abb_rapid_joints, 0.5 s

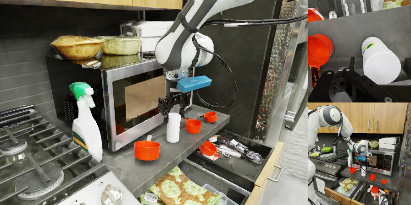R joints -3 25 -6 -117 6 141 -7, 586 -93 95, -2 1 -100, 12 99 1, 77. Camera 147 451 451, 66 -65 -38, -70 -71 1
MoveAbsJ [-2.6,24.6,-6.5,-117.1,6.2,141.5,-7.0], vmax, fine, tool0;
g_MoveTo 76.7;

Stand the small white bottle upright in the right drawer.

MoveAbsJ [-2.6,25.4,-6.4,-117.1,6.3,142.2,-7.0], vmax, fine, tool0;
g_MoveTo 75.8;
